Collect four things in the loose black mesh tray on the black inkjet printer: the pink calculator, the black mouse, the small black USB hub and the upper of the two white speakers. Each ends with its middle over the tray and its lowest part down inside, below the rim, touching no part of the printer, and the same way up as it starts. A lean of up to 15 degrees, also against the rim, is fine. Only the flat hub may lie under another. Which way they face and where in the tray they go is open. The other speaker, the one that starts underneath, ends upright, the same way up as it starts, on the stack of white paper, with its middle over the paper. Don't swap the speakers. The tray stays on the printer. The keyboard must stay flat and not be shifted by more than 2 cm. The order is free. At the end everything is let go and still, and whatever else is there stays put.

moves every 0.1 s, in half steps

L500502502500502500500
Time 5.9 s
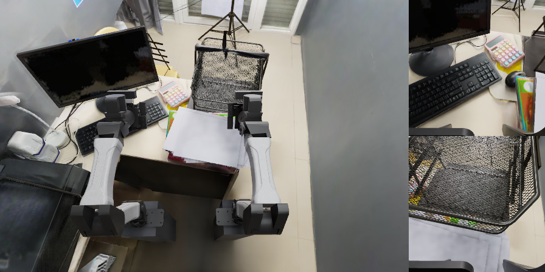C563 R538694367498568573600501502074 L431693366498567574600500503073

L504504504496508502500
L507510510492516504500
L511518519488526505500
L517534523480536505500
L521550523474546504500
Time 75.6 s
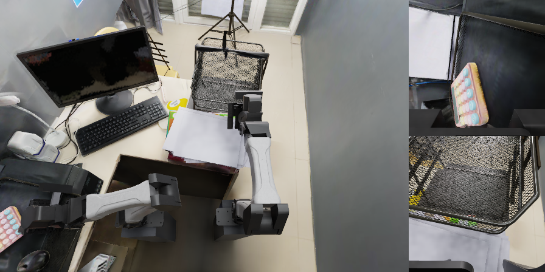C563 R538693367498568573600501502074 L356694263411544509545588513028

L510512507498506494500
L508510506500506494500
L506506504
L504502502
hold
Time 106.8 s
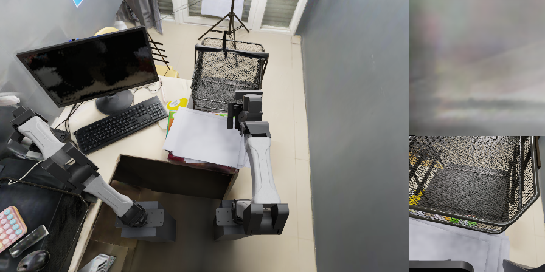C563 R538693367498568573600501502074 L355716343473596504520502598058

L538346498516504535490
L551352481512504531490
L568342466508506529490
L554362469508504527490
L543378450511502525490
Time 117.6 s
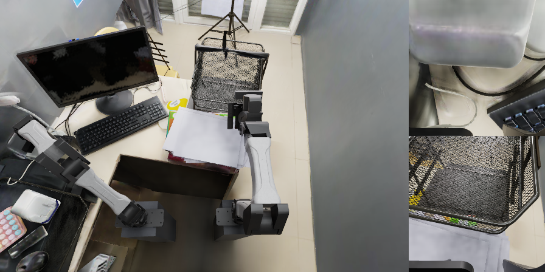C563 R538693367498568573600501502074 L356735343502600495512504599074

L481480511510506505500
L479482511508504504500
L479484509508504504500
L482484507508504502500
L484482507508504502500
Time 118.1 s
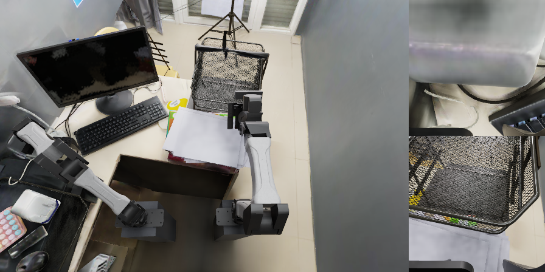C563 R538693367498568573600501502074 L354738343505600496512503599074

L483480509508504504500
L487476509506504504500
L489472511506504506500
L489470511508504506500
L491468510508504506500
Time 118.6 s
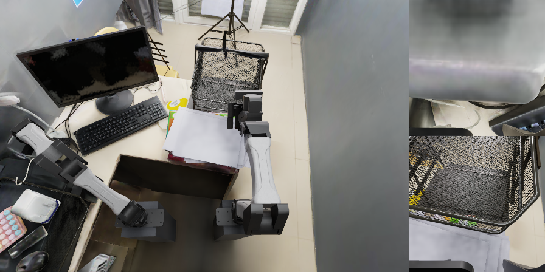C563 R538693367498568573600501502074 L353740343505600497512503599074

L491468510508504506500
L491468510506504506500
L491470510506504506500
L496476506504502506500
L502484500
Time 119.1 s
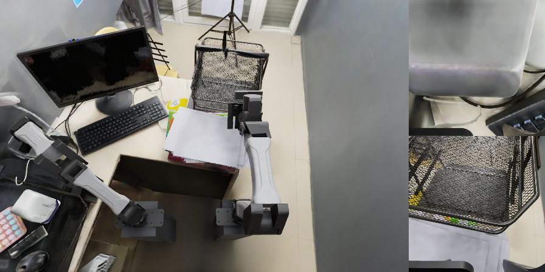C563 R538693367498568573600501502074 L351737344503600499513500599074

L506488498
L506488500
L504488500
L504490500
L502494498
hold
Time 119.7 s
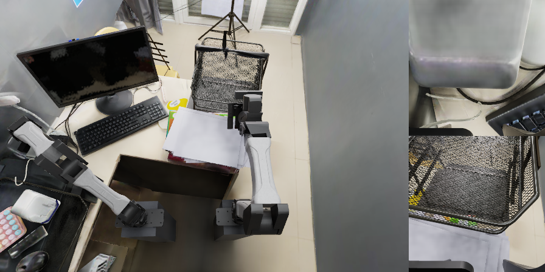C563 R538693367498568573600501502074 L352735344502600500513500599074

hold
L500504500
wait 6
L490510497
L480518497
L472528496
L464536496500498498500
L470536494
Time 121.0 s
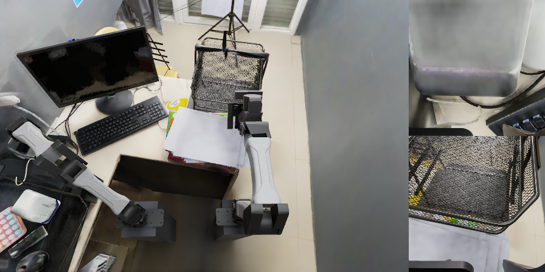C563 R538693367498568573600501502074 L349737344501600500513500599074

L476538493
L484534495
L486534499
L486536501
L486534501
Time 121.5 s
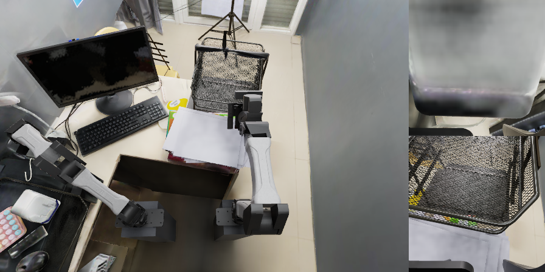C563 R538693367498568573600501502074 L348739343502600500513500599074

L486538501
L488542499
L490542497
L492546498
L492548496
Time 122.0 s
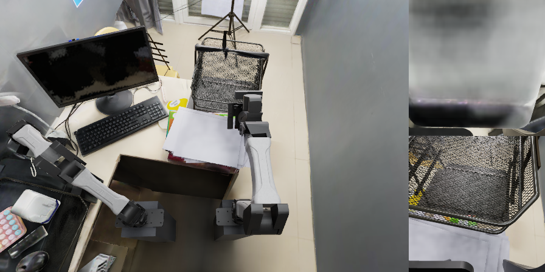C563 R538693367498568573600501502074 L347741344501600500513500599074

L492544496
L492540496
L494534496
L494532496
L494530496
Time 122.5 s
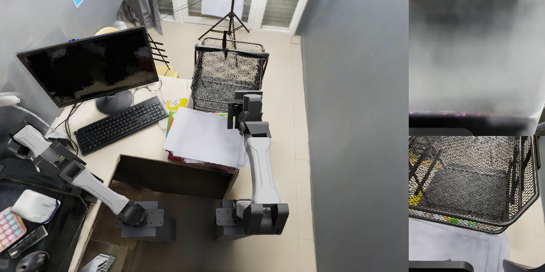C563 R538693367498568573600501502074 L347742344501600500513500599074

L494532496
L496528496
L496516498
L498512500
L498512500
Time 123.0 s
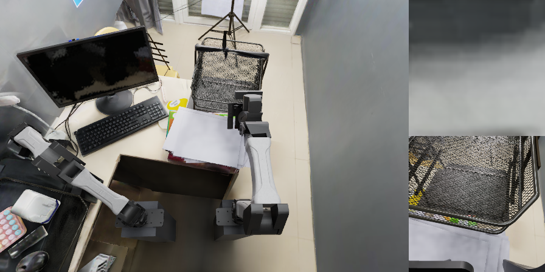C563 R538693367498568573600501502074 L347744343503600501513499599074

L498510500
L498510500
L498510500
L498510500
L498510500
L498510500
L498510500
L498510500
L498510500
L498510500498500502460
L498510500498500502460
L498510494494500502460
L498510494496500502460
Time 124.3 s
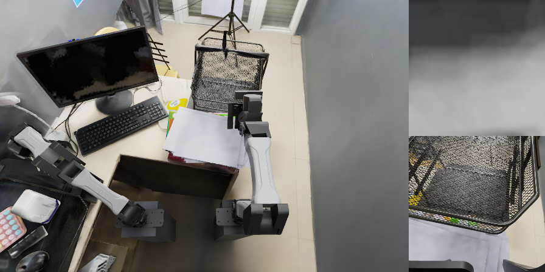C563 R538693367498568573600501502074 L347745344504600502512498599056

L498510494496500502460
L498508494496500502460
L498508494
L498508494
L498508494
L498508494
L498508494
L498508494
L498508494
L498510494
L498508494
L498508494
L498508494
L498508494
L498508494
L500494496
L500480498496500506490
L502464500497500510490
L504450500497500512490
L506426500497500516490
L510404503499500522490
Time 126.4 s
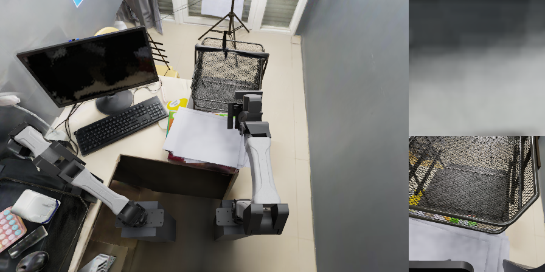C563 R538693367498568573600501502074 L347744344502600500513500599056

L516374505502500528490
L523346509506500532490
L515352513510500531490
L531346514514506531490
L552350509514514527490
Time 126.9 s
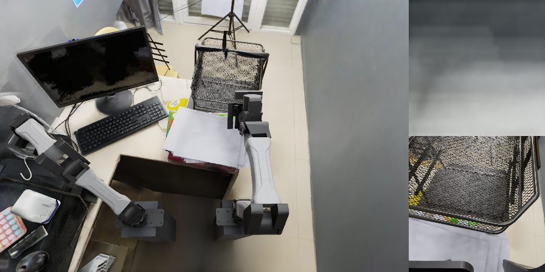C563 R538693367498568573600501502074 L350732345491600498516504599056

L576366505513524521490
L586374507515532519490
L582388507515534517490
L580398507515536515490
L580404507517536515490
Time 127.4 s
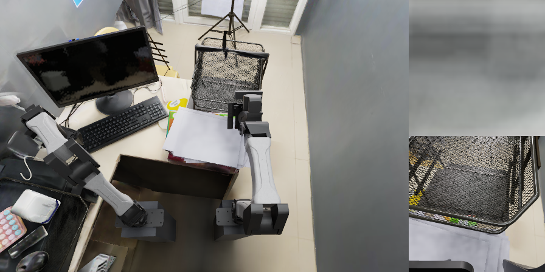C563 R538693367498568573600501502074 L366721345488599500534504594056

L576410505517534513490
L580410507517538513490
L584410509517540511490
L576416507517536509490
L584420505516538507490
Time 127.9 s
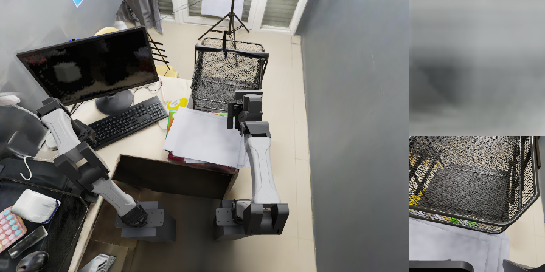C563 R538693367498568573600501502074 L380715346486599504555504583056

L590422501516540505490
L582428497514534503490
L590430497514538501490
L594432498514540501490
L580438495512532499490
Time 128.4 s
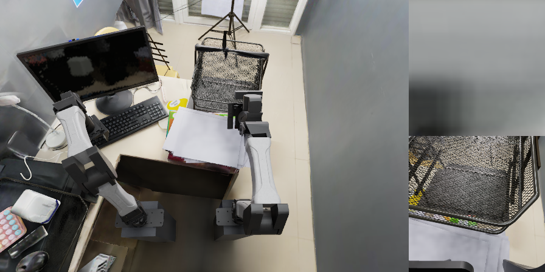C563 R538693367498568573600501502074 L394712348487599507573505568056

L588438495512536499490
L592440496512540497490
L577442493512532497490
L587442493512536495490
L591442493510538495490
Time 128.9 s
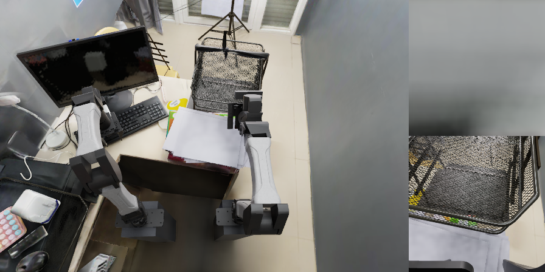C563 R538693367498568573600501502074 L407710350490599507587505549056

L575444490512532495490
L585444489512536495490
L589442487512538495490
L573444484512530495490
L583444481510534493490
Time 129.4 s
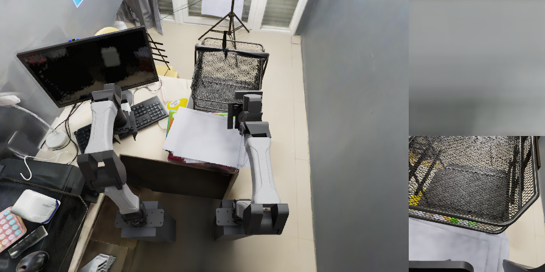C563 R538693367498568573600501502074 L421709351493600506596505527056

L588446477508536492490
L574446476510530493490
L584446473510534493490
L586448471509534490490
L576448469509530490490
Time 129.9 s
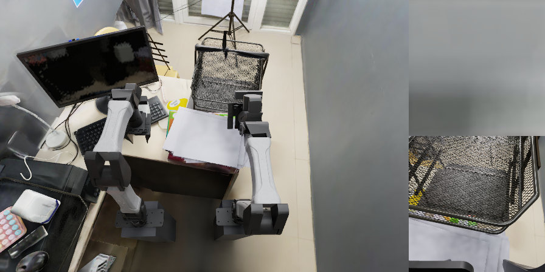C563 R538693367498568573600501502074 L435709349495600503600505506056

L582448463509532490490
L585450459507532490490
L579452459507530490490
L583454453505532490490
L583456449505530488490
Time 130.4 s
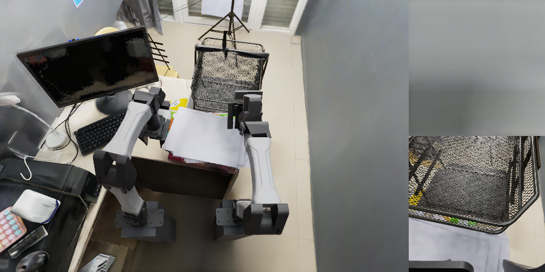C563 R538693367498568573600501502074 L450709345495600500598505483056

L581458449503528488490
L585460445501530488490
L586462443499528488490
L581464445499526488490
L577472451497524488490
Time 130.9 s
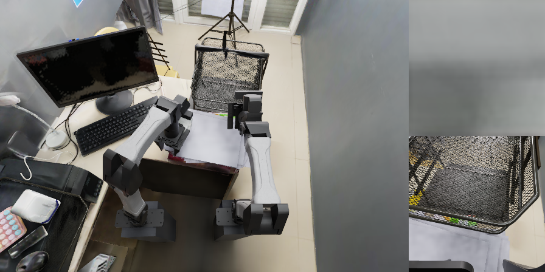C563 R538693367498568573600501502074 L465709337495600497592504460056

L567476460499518488490
L556476467501514488490
L542472474503508486490
L529478482503504486490
L521486487503500486490
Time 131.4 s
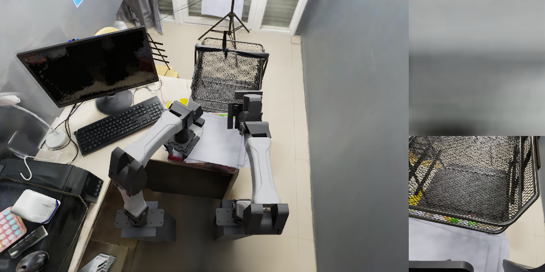C563 R538693367498568573600501502074 L472711334494600495588503452056

L517490489503498486490
L515494487503498486490
L515496487503498488490
L515500487503500488490
L515504487501500488490
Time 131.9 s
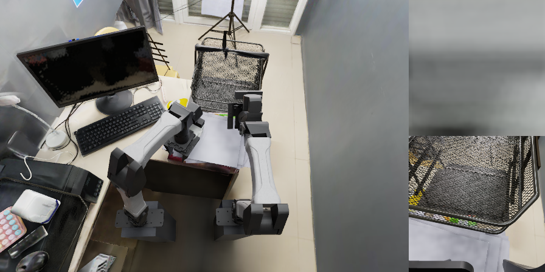C563 R538693367498568573600501502074 L472712334495600497588503452056

L515510489501498488490
L517508489499500490490
L515506487499500490490
L515504487496500492490
L515504487496500492490
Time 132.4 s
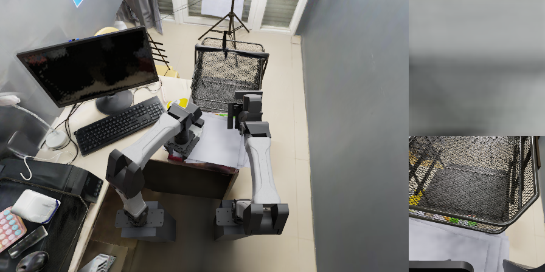C563 R538693367498568573600501502074 L472712334497600499588502452056

L515504485496500492490
L515504487496500492490
L515504485494500492490
L515504485494500492490
L515504485494500492490
L515504485494500492490
L515504485494500492490
L515504485496500492490
L515504485494500492490
L515504485494500492519
L515504485494500492519
L515504485494500492519
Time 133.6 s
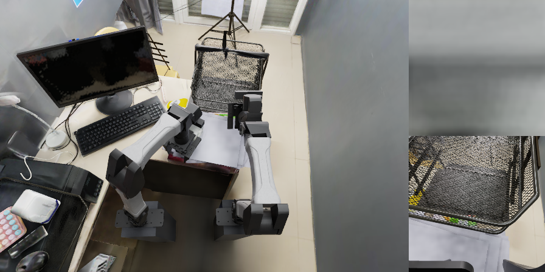C563 R538693367498568573600501502074 L473713334497600499588502452074

L500500500500500500500
L500500500
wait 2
L494488492
L491476483
L485462477
L482450469
L476434459508500492500
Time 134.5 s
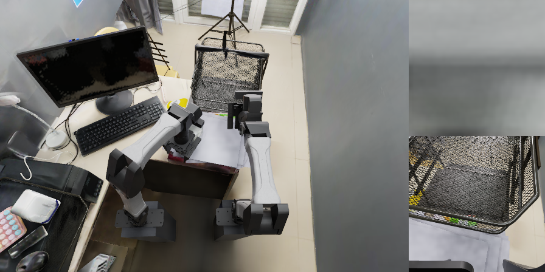C563 R538693367498568573600501502074 L472713334496600499587503452075

L475420448515502487500
L470404436525504477500
L464398426532506472500
L466412430528506474500
L474430438521506479500
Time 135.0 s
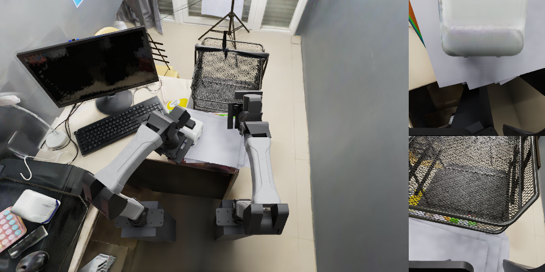C563 R538693367498568573600501502074 L467700327506599515587502451075

L485456457511506487500
L490474465504504492500
L492480469500504494500
L494478470502504494500
L494476472502504492500
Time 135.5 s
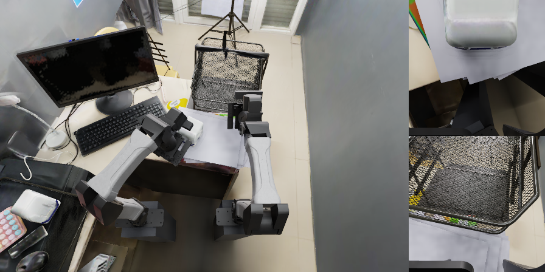C563 R538693367498568573600501502074 L466698325508598518587502450075

L494476472502502492500
L494478474500502494500
L495484478
L499494486
L502498494
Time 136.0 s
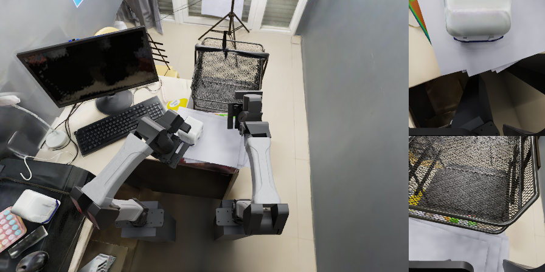C563 R538693367498568573600501502074 L465696322509598518586501450075

L504498500
L504498502
L504498502
L502498504
L502498504
L502498504
L502498504
L502498504
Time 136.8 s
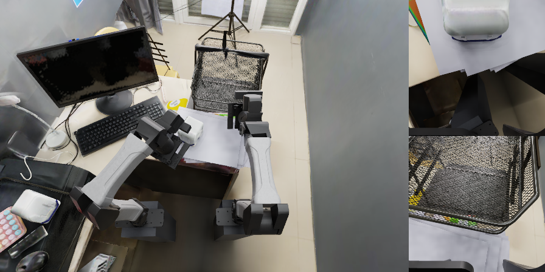C563 R538693367498568573600501502074 L465696322510598518586500449075

hold
hold
hold
hold
hold
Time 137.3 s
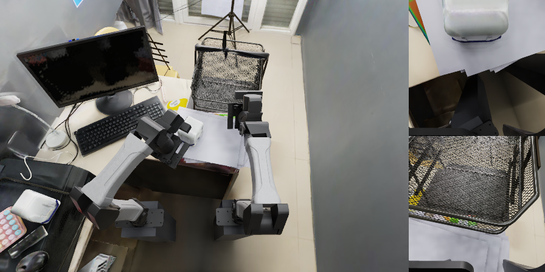C563 R538693367498568573600501502074 L465695322510598518586500449075

hold
hold
hold
hold
hold
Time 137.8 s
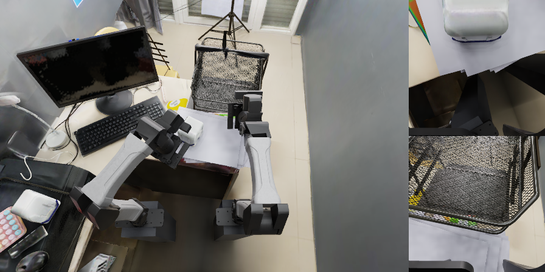C563 R538693367498568573600501502074 L465695322510598518586500449075

hold
hold
hold
hold
